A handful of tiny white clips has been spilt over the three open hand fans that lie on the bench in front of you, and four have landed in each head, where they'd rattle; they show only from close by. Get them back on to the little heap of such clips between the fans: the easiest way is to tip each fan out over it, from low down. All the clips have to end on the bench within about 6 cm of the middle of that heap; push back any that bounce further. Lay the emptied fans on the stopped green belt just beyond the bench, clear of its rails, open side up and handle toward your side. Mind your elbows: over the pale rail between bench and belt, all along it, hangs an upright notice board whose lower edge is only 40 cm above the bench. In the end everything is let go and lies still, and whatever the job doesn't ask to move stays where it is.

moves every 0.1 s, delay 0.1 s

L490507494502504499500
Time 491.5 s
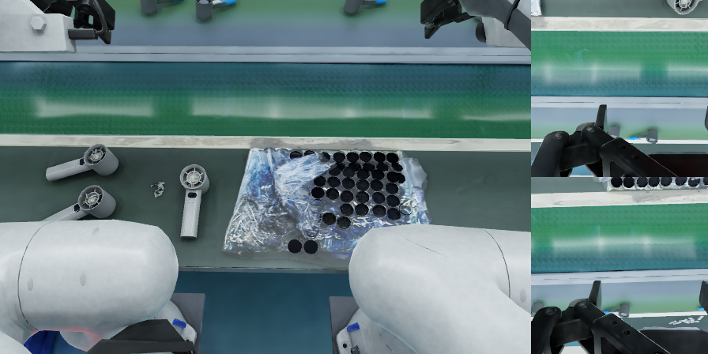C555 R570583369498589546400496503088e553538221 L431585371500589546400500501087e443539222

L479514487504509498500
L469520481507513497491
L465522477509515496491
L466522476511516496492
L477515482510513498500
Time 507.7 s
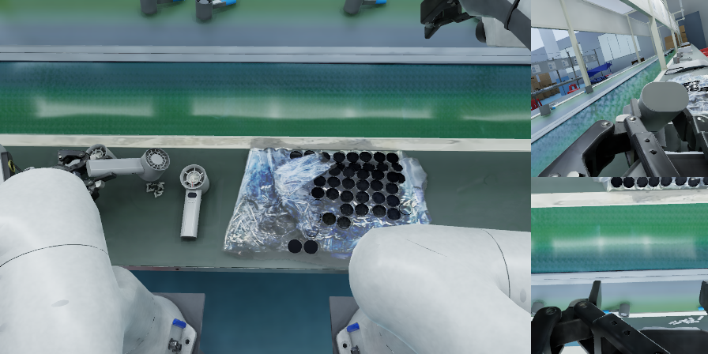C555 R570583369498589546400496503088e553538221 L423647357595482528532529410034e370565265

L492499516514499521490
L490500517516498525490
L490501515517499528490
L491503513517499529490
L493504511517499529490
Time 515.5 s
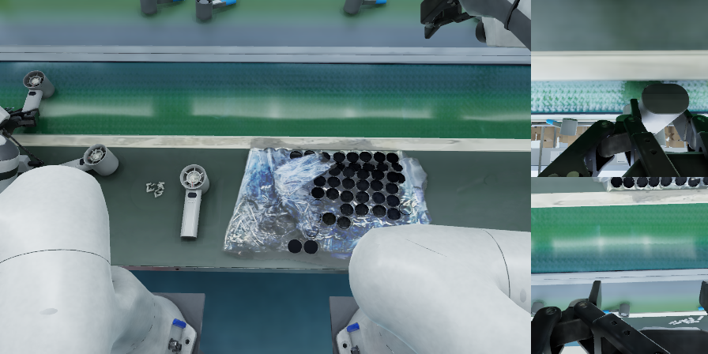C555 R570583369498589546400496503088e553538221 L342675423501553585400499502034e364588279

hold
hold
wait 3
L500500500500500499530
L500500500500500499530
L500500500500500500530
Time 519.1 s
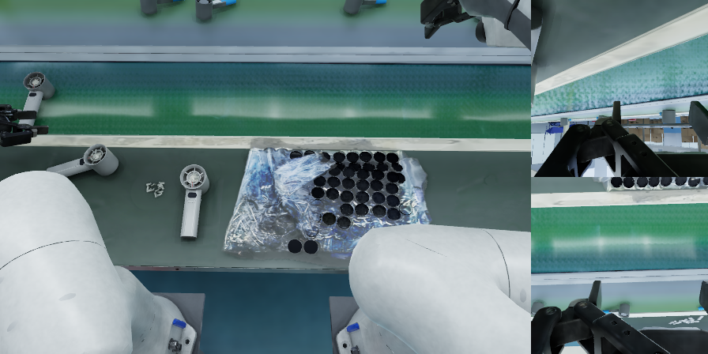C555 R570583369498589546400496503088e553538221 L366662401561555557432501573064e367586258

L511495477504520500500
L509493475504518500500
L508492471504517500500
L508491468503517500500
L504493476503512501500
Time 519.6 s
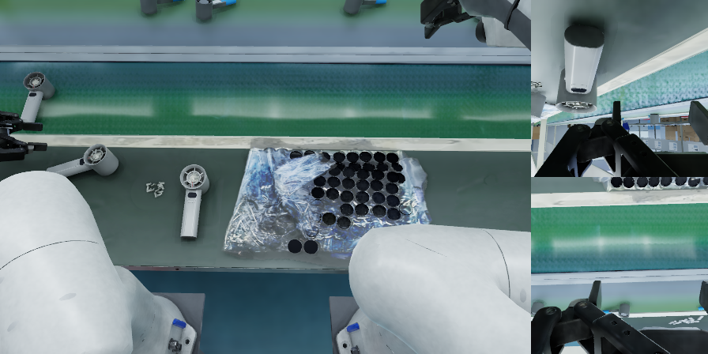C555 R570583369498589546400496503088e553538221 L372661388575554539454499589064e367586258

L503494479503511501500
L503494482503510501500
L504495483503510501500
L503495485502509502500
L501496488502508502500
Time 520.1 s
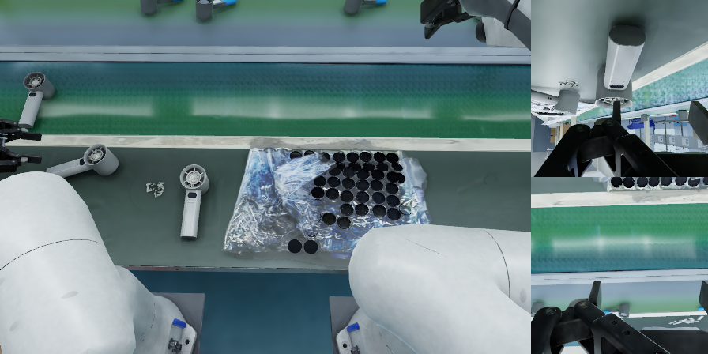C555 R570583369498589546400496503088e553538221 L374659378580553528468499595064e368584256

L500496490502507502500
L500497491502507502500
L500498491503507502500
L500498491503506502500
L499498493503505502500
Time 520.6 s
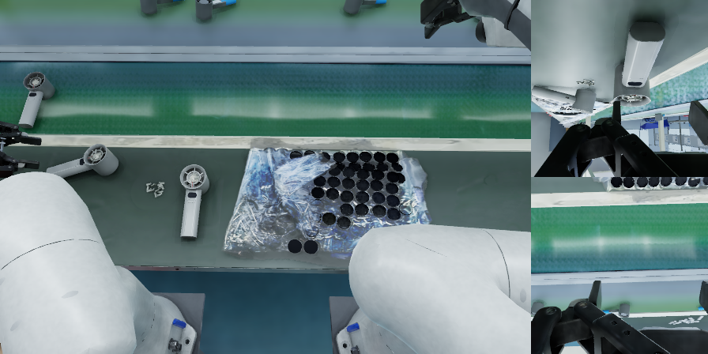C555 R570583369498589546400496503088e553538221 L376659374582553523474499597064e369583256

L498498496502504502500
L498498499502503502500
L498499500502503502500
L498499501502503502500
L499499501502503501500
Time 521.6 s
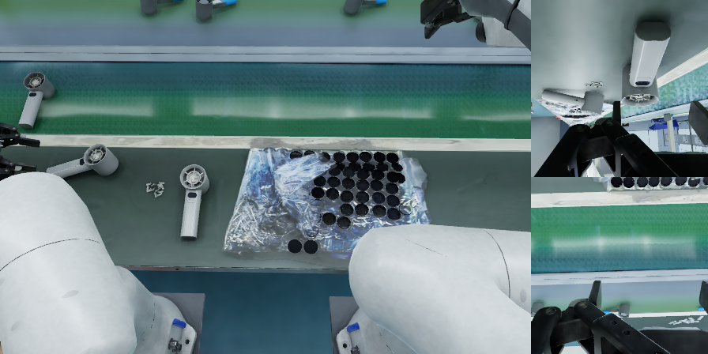C555 R570583369498589546400496503088e553538221 L376658372582554521478496598064e369582255

hold
hold
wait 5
L505507501
L508514502
L513524503
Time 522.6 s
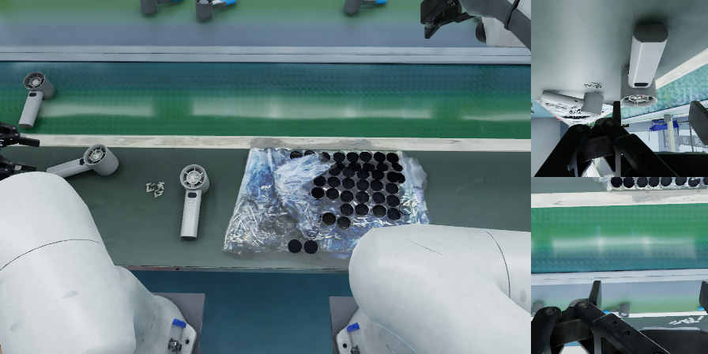C555 R570583369498589546400496503088e553538221 L375659372582554520478496598064e369582256

L515529506
L514527508
L513525510
L512522510502499502500
L510520510502499502500
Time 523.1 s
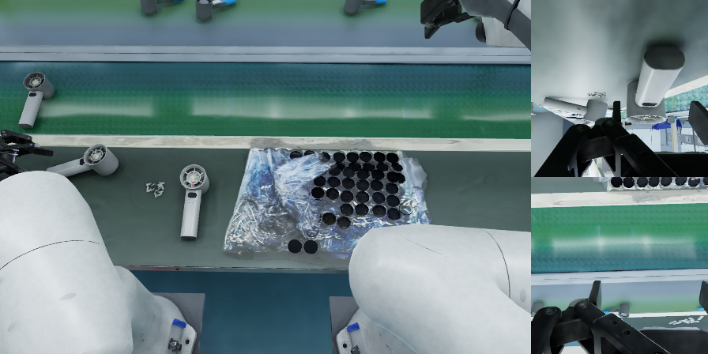C555 R570583369498589546400496503088e553538221 L379667371583552518480499598064e368584258

L509518509502499502500
L508516509503498502500
L507516509503498502500e499506500
L507515508503498502500e499505500
L507515508502498502500
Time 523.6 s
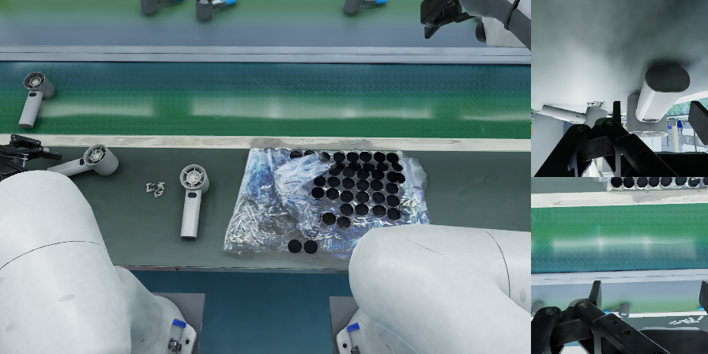C555 R570583369498589546400496503088e553538221 L381671372583552518480498598064e367585259

L507513508502499502500
L506509508502499502500
L505506507502499502500
L504505507502498502500
L503505507502498502500
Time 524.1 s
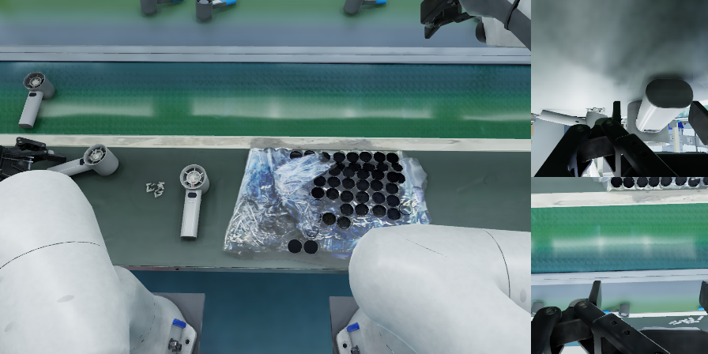C555 R570583369498589546400496503088e553538221 L382674373583552518480498598064e367586260

L503505506502498502500
L504504505
L503503503
L502501501
hold
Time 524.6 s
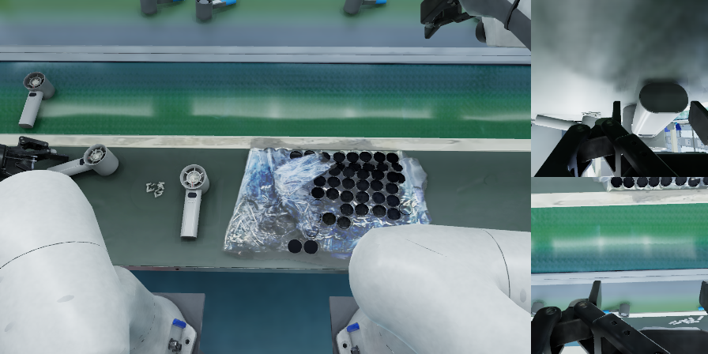C555 R570583369498589546400496503088e553538221 L383675374582554519479497598064e367586260

hold
hold
hold
hold
L500498501500500500460
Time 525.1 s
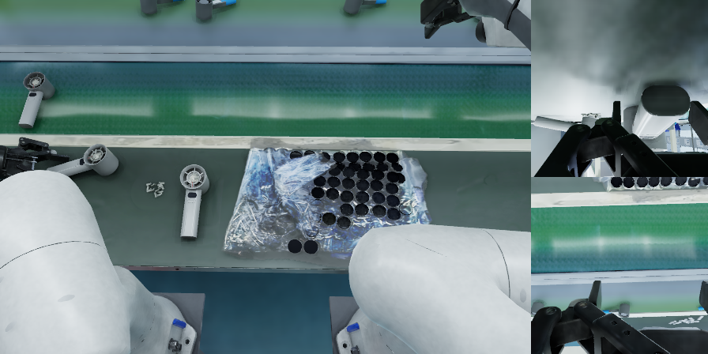C555 R570583369498589546400496503088e553538221 L383675374582554520479496598064e367586259

L500498502500500500460
L500498502500500500460
L500499501500500500460
L500499501500500500460
L500500501500500500466
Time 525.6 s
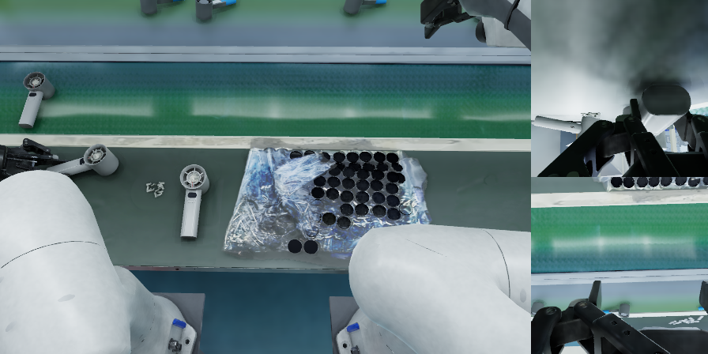C555 R570583369498589546400496503088e553538221 L383675374582554520479496598034e367587259

L500500501500500500466
L500500501500500500466
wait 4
L500488501498497502490
L500476501496495503490
L505466498491490506490
L510462493486486509490
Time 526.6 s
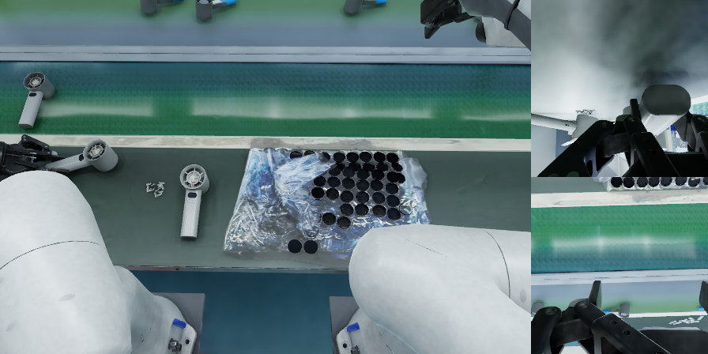C555 R570583369498589546400496503088e553538221 L383672376581555523475496597034e368585258

L516467486482484512490
L521474481478484513490
L525482479476483513490
L526488479476483513490
L526492479475483513490
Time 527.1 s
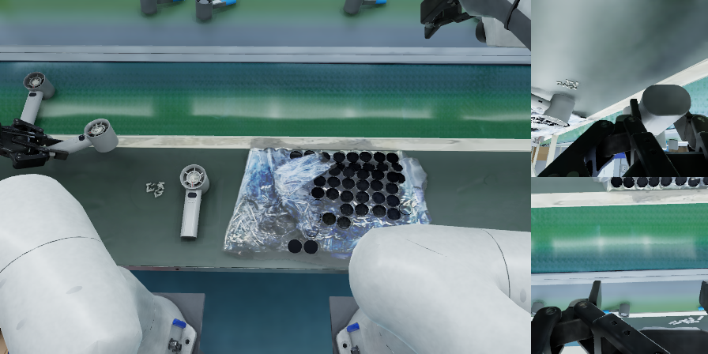C555 R570583369498589546400496503088e553538221 L388659377569567528455509589034e373570252

L525494478475482513490
L523495477475482512490e536429513
L523496475474482511490e538431516
L523497474474481510490
L523497474474481509490
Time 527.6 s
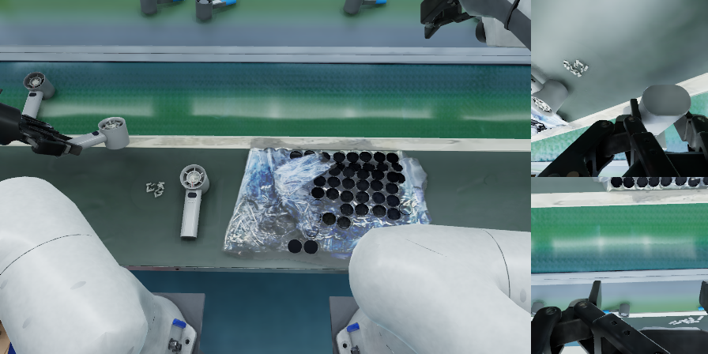C555 R570583369498589546400496503088e553538221 L398654374555580523435524572034e382550253

L524498473474481507490
L524498472474480506490
L525499471474480504490
L525500469474480503490
L526501467473480501490
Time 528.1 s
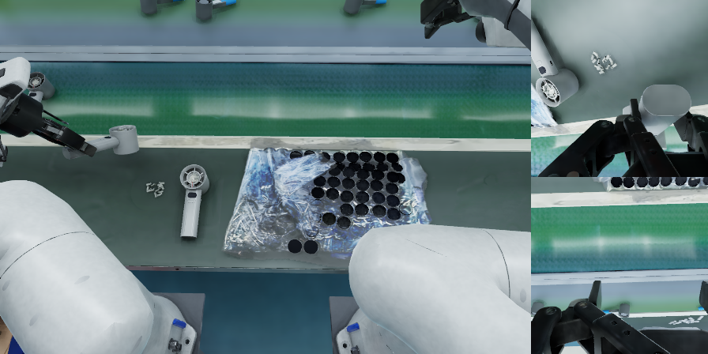C555 R570583369498589546400496503088e553538221 L408650368545589511419536546034e394535257

L527500465473481499490
L528499465473481498490
L529498465473481496490
L529497466474481495490
L528496468474481494490
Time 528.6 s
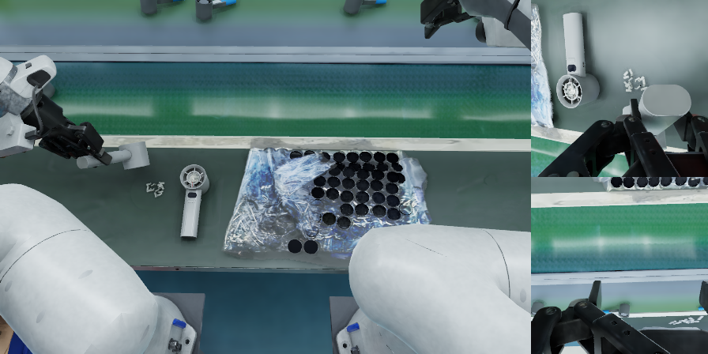C555 R570583369498589546400496503088e553538221 L417648360545589497412544517034e402527261

L526496471475481493490
L525495473475481492490
L522495477475481491490
L520494480476482490490
L516493486476482488490
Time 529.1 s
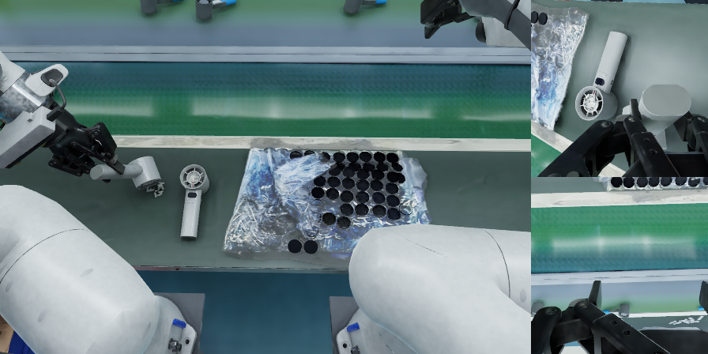C555 R570583369498589546400496503088e553538221 L426647351553583484415551483034e406523264

L512493490477482487490
L507492497477482486490
L503491501478482486490
L498491506479483485490
L495491509480483484490
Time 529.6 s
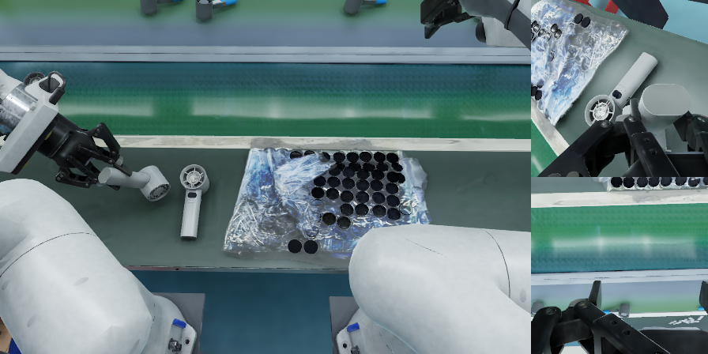C555 R570583369498589546400496503088e553538221 L432646347569569478431554452034e406522272

L493490511481482482490
L492489513482482481490
L493489514484482479490
L494489516485481477490
L495490516487481475490
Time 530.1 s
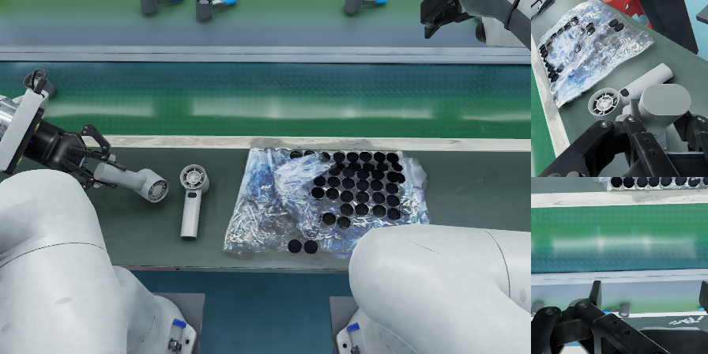C555 R570583369498589546400496503088e553538221 L429646349585550482455549425034e396527280

L495491516488481474490
L494492516489481473490
L492493516490481472490
L491494515491481472490
L490495515492482472490
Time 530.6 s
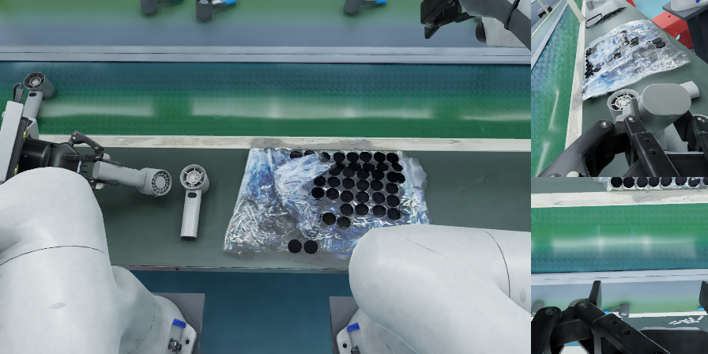C555 R570583369498589546400496503088e553538221 L428647352597525497486544411034e383540277

L489496514493483473490
L488496513494484475490e474547483
L488495512496487479490e480539486
L487494512496487479490
L486494511496486479490
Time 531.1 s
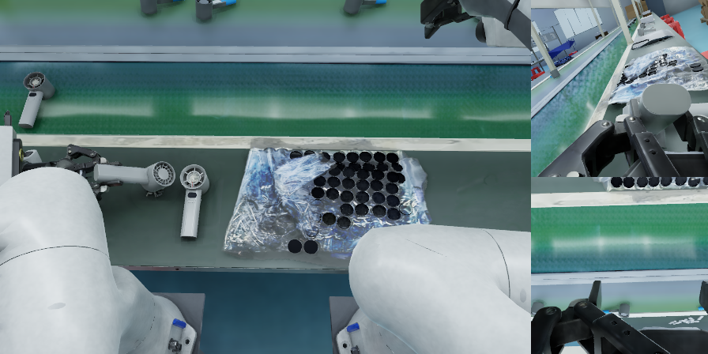C555 R570583369498589546400496503088e553538221 L427650354599502513512537408034e374554272

L485494509496487481490
L486493506498490486490
L487491504500493490490
L488489504501496493490
L488489503501497495490
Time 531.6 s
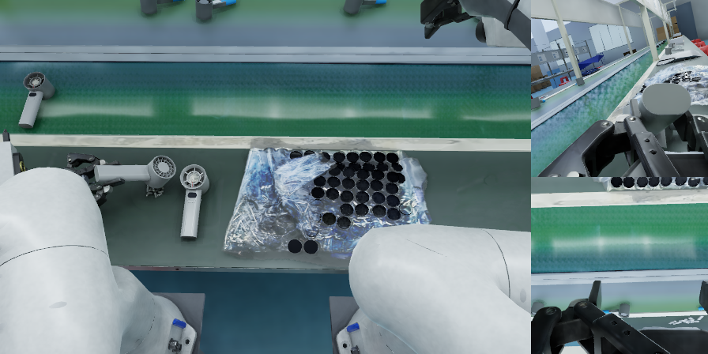C555 R570583369498589546400496503088e553538221 L426651356596487525528529408034e370564267

L489489503501498496490
L489489502501498496490
L491492501501498497490
L494496500
L497499499
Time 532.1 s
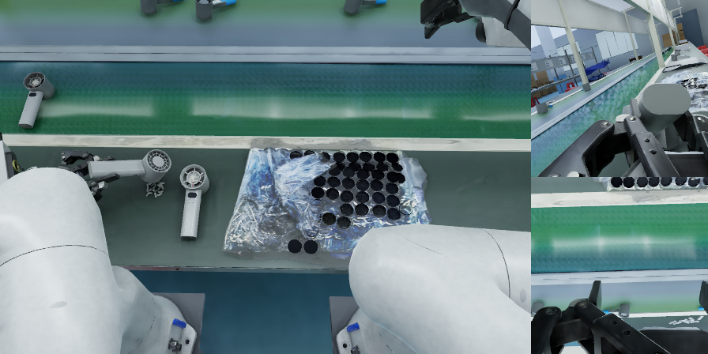C555 R570583369498589546400496503088e553538221 L424648357595483527531528409034e370564267

hold
hold
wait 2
L501500502503500505490
L499500504505500509490
L498499508509500516490
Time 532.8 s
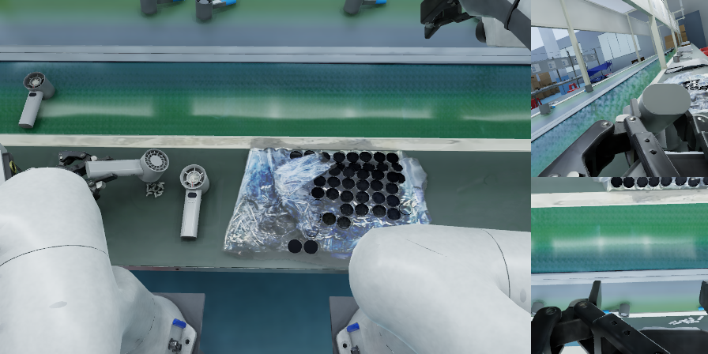C555 R570583369498589546400496503088e553538221 L423648357595483528532529410034e370564267

L496499512512499522490
L496499514514499526490
L497500512514499527490
L498501509514498527490
L498502507514498527490
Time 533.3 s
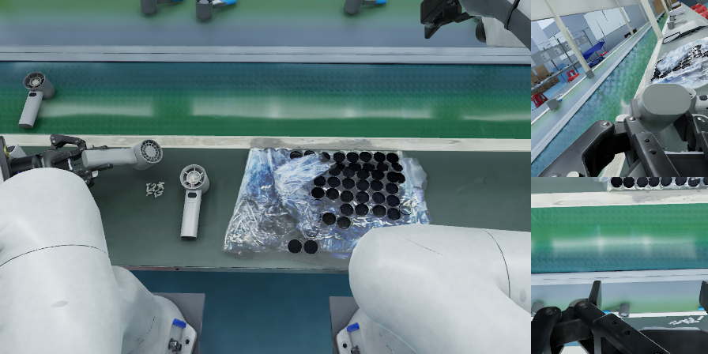C555 R570583369498589546400496503088e553538221 L420646363596500527523549416034e374556268

L497504507515498527490
L496504508515498528490e524471483
L494505509515498528490e523474483
L493506509515499528490
L491508509515500528490
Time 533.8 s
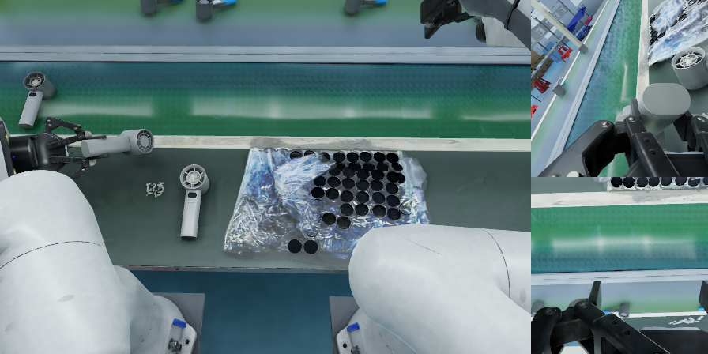C555 R570583369498589546400496503088e553538221 L419645368593520530509567427034e380546267

L490509510515500528490
L488510511515501528490
L486510512515502528490
L483510513515503527490
L481510515516503527490
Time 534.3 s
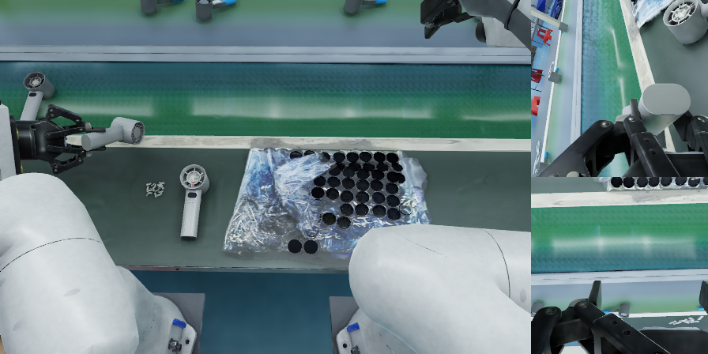C555 R570583369498589546400496503088e553538221 L415646375583542536484580443034e386539265

L479511517516503527490
L478510519516504527490
L476510520516504527490
L475509522516504527490
L473510524517504526490
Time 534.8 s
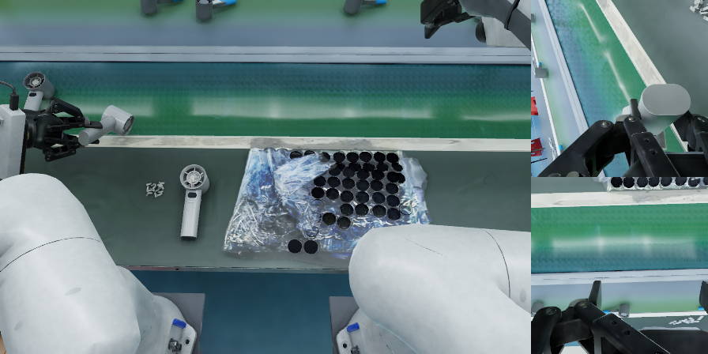C555 R570583369498589546400496503088e553538221 L410649381572556540460581458034e388537265

L473510527517504526490e491511498
L471509530518505526490
L471508533519505525490
L469508535520504523490
L467509537520504522490
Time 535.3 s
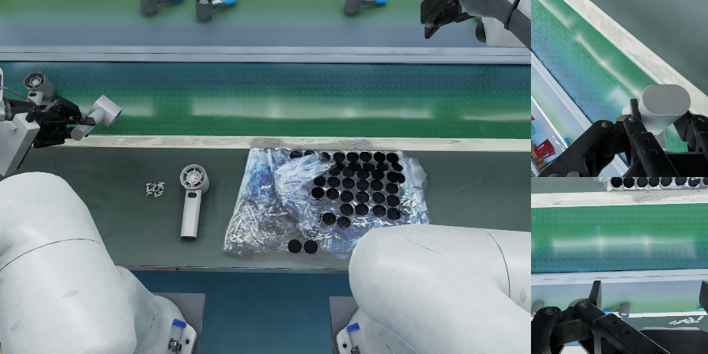C555 R570583369498589546400496503088e553538221 L400654389554570547431569478034e386538268

L466509538520503522490
L464509541521503522490
L464508542521502523490
L464508543522501522490
L465507543522500522490
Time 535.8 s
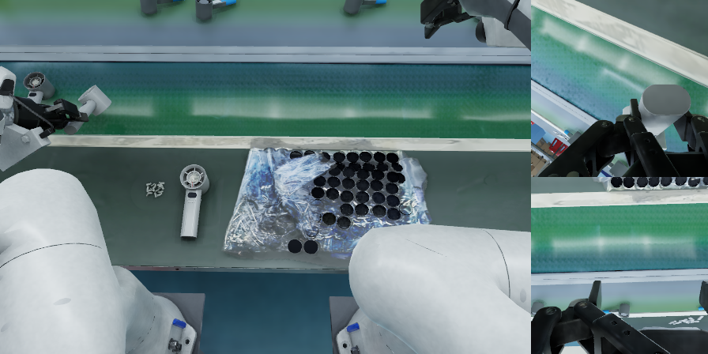C555 R570583369498589546400496503088e553538221 L391659399540573556414551494034e381543273

L465507543522499522490
L466507542522498522490
L466507542523497522490
L466508542523496522490
L468508540522496520490
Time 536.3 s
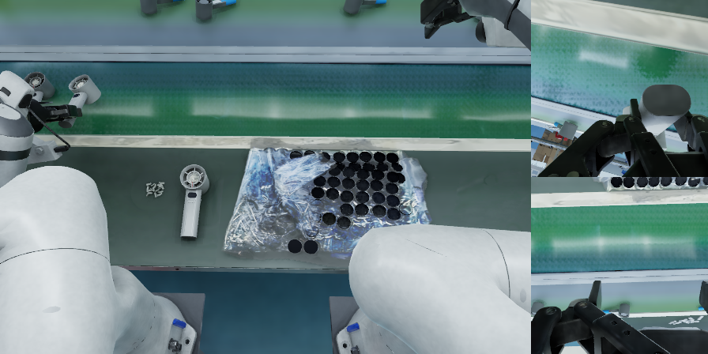C555 R570583369498589546400496503088e553538221 L380665410521569570403525505034e373555279

L474505534519496515490
L478505528516496511490
L480504523514496509490
L481503520513495508490
L483498516511495506490
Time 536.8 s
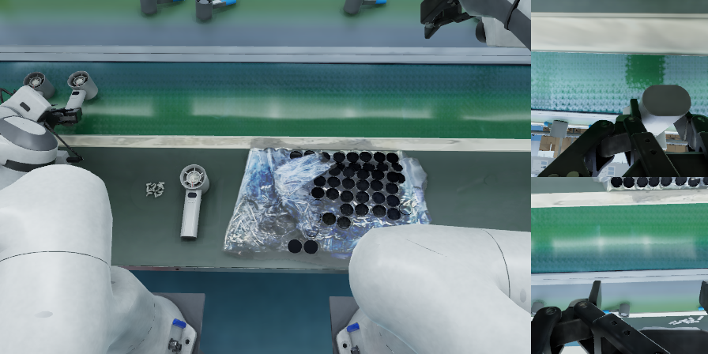C555 R570583369498589546400496503088e553538221 L374671419510560579401506508034e366571285

L486497513509495504490
L488495511508495503490
L489495509507495503490
L489494509507496503490
L490495508507496503490
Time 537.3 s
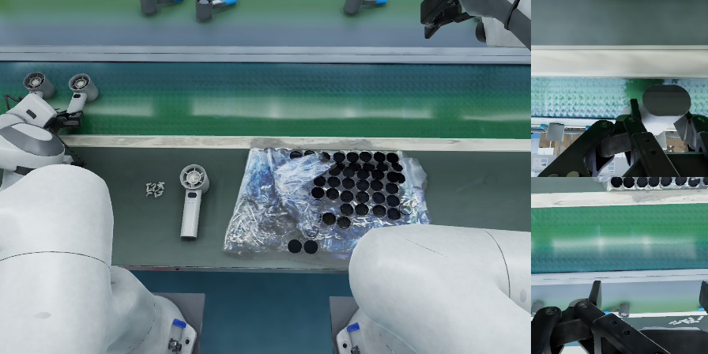C555 R570583369498589546400496503088e553538221 L372676421508558581400503508034e365578286

L490497508507496503490
L490498508507495502490
L490497508506495502490
L490496508506495501490
L490495508506495502490
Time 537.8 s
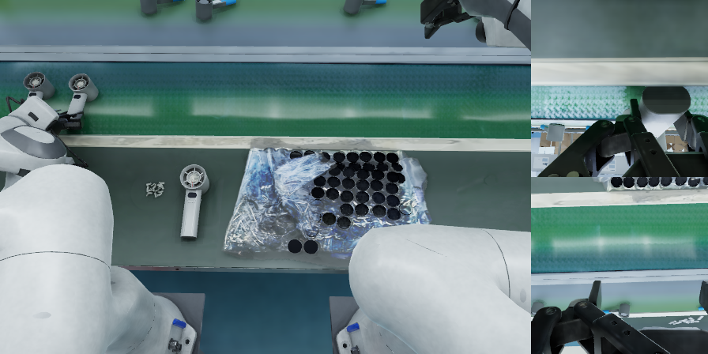C555 R570583369498589546400496503088e553538221 L372677421508557582400502508034e364580286

L490495508506495502490
L490495508506495502490
L490495508506496501490
L490495508506496501490
L490495508506496501490
L490495508506496501530
L491495507505495501530
L493495504504496501530
L497496502502498500522
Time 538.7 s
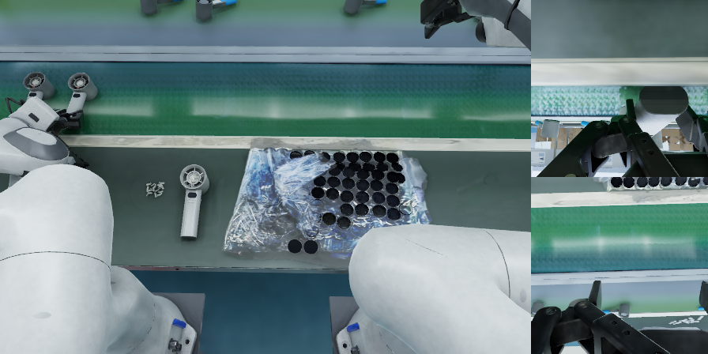C555 R570583369498589546400496503088e553538221 L370676422505554584400500506047e364583285

L500497500500499500512
L500497499
L501497498
L501497498
L502497498
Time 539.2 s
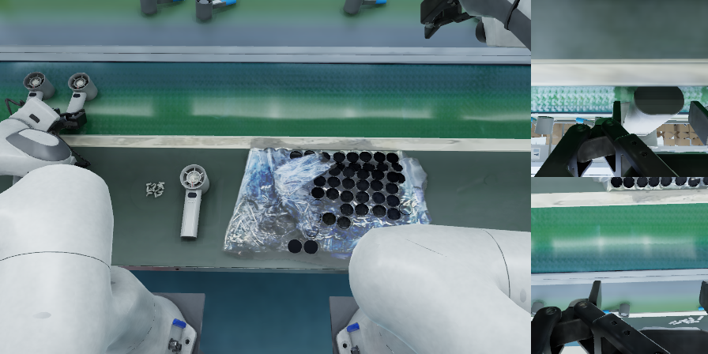C555 R570583369498589546400496503088e553538221 L370676423503552585400500504064e364585285

L502497498
L502497498
L502498498
L502499498
L501489494
L501478491
